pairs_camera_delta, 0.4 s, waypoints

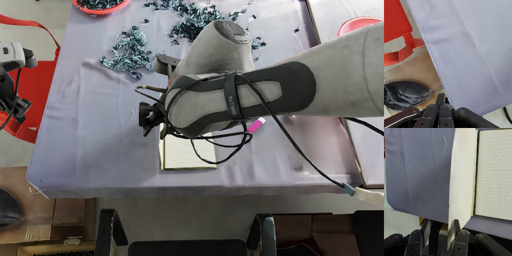R -90 12 852, -45 50 74, 89 20 41, 40. L -439 -25 907, 4 57 82, 93 28 -24, 1. Camera 871, 2 -55 -83

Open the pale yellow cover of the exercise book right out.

R: position x=-59 y=-5 z=+26 rotation rx=-1.4 ry=+1.0 rz=+0.3 | L: position x=+0 y=+0 z=+0 rotation rx=+0.0 ry=-0.1 rz=+0.0 grip=-1
